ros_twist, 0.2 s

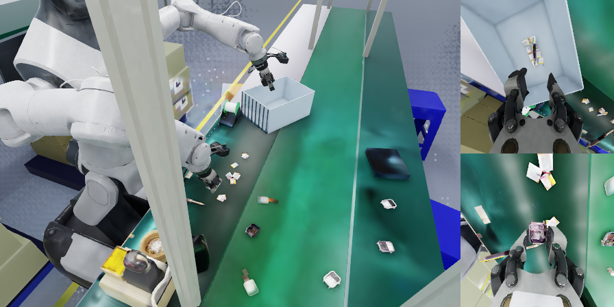R 340 43 62, 9 33 -94, 97 -26 0, 36. L 393 616 187, 36 26 -90, 57 -82 0, 38. Camera 639 -533 803, -27 69 -67, 93 37 0

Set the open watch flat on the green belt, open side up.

right_twist: {linear: {x: 0.145, y: -0.010, z: 0.001}, angular: {x: -0.01, y: 0.01, z: -0.50}}
right_gripper: {position: 0.000}
left_twist: {linear: {x: -0.011, y: -0.019, z: 0.078}, angular: {x: 0.07, y: -0.08, z: -0.02}}
left_gripper: {position: 0.081}
